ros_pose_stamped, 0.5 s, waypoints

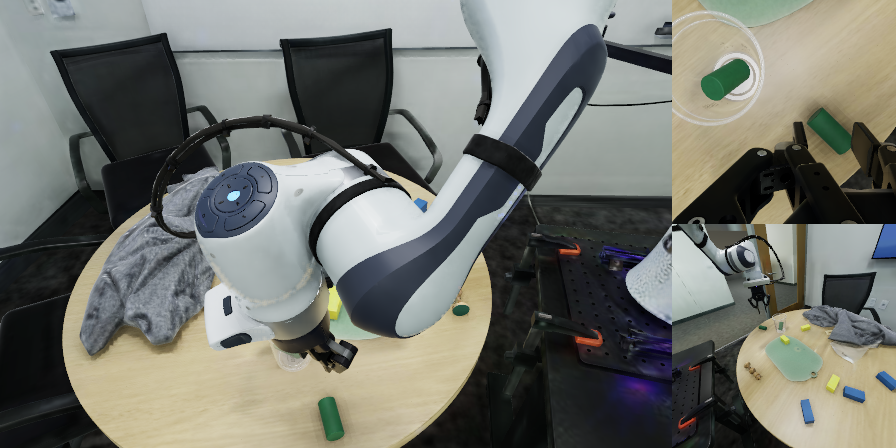R 532 278 145, -5 -25 -97, -96 27 -2, 39. Camera 405 574 651, 23 -73 -64, -96 -27 -3
pose: {position: {x: 0.5322, y: 0.2782, z: 0.1454}, orientation: {x: 0.599, y: -0.791, z: 0.084, w: 0.097}}
gripper: {position: 0.0387}

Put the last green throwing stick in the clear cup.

pose: {position: {x: 0.5103, y: 0.3177, z: 0.1122}, orientation: {x: 0.730, y: -0.638, z: 0.185, w: 0.162}}
gripper: {position: 0.0383}
